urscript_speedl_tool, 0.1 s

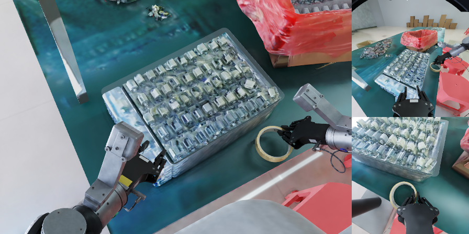R 278 796 346, -50 77 40, 64 1 77, 9. L -48 656 241, 43 54 73, 86 2 -52, 33. Camera 841, 0 90 44, 100 0 0

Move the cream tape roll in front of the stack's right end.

speedl(in_tool([-0.070, 0.120, 0.019, 0.05, -0.01, 0.01]), a=5) # right
rq_move(255) # right
speedl(in_tool([-0.028, -0.269, -0.077, 0.77, 0.17, -0.52]), a=5) # left
rq_move(134) # left
